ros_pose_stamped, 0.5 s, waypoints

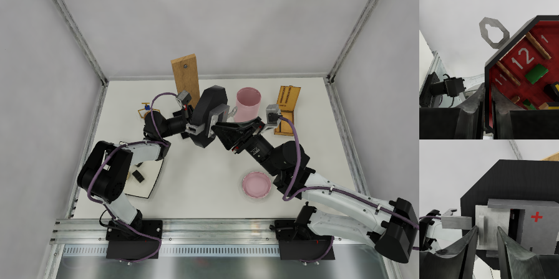R 205 -7 399, 62 70 36, 74 -38 -55, 22. L 280 12 284, 17 -97 18, -12 16 98, 5. Camera -160 2 970, 49 3 -87, 0 -100 -3
right_pose: {position: {x: 0.2051, y: -0.0072, z: 0.3992}, orientation: {x: -0.562, y: -0.060, z: -0.612, w: 0.554}}
right_gripper: {position: 0.0216}
left_pose: {position: {x: 0.2798, y: 0.0121, z: 0.2838}, orientation: {x: 0.640, y: 0.024, z: 0.101, w: 0.761}}
left_gripper: {position: 0.0054}

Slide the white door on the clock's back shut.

right_pose: {position: {x: 0.2127, y: -0.0101, z: 0.3815}, orientation: {x: -0.579, y: -0.053, z: -0.611, w: 0.538}}
right_gripper: {position: 0.0213}
left_gripper: {position: 0.0000}
